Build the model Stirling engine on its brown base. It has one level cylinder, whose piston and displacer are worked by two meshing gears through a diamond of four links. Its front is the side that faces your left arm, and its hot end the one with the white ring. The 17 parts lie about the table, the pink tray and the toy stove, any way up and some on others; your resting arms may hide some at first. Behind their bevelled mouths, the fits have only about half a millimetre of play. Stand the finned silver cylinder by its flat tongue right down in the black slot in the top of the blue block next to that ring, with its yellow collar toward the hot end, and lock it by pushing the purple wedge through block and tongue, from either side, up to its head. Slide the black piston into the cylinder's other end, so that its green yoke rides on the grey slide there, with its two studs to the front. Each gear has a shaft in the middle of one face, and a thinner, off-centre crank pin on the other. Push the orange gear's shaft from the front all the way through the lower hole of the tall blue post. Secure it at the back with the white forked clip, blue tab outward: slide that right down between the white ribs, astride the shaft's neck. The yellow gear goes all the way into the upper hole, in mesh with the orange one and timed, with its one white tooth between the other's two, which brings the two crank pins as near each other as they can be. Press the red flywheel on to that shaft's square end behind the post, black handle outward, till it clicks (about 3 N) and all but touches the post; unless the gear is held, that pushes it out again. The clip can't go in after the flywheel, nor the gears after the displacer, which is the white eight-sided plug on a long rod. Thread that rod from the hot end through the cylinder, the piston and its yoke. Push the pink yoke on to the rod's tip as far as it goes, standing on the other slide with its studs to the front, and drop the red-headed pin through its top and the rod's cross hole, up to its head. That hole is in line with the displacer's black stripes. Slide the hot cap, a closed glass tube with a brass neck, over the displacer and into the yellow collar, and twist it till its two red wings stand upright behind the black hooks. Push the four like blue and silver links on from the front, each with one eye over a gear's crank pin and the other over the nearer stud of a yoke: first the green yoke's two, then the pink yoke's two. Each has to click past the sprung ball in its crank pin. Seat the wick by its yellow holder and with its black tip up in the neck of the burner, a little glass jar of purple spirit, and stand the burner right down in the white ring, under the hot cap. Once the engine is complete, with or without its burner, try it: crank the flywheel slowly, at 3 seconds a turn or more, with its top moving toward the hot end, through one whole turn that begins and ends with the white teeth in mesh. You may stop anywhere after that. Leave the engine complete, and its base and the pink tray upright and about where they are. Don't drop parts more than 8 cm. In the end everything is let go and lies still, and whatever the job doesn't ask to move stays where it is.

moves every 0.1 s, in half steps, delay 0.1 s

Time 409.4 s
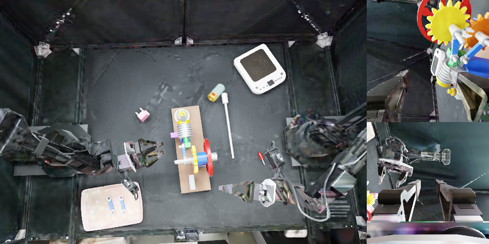C576 R527674250401506514494400501023 L487717282596506527503596471054

R512424477515490513500 L500512524491492521500
R512412475521488513500 L502516530488492525500
R509436481513490511500 L504506524491492515500
R505436480517490513500 L506510524487494517500
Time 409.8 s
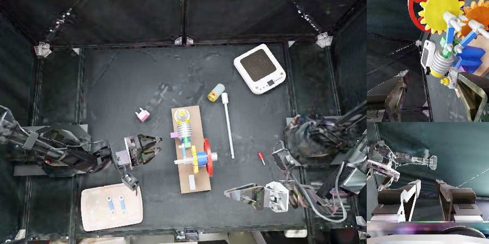C576 R529663247400499509500400491023 L485719285593519530492593465054

R504426476525486516500 L510518527482494523500
R503432480521488513500 L510514527483494521500
R501430482525488516500 L512518527479496521500
R499426482533488518500 L514522527472498524500
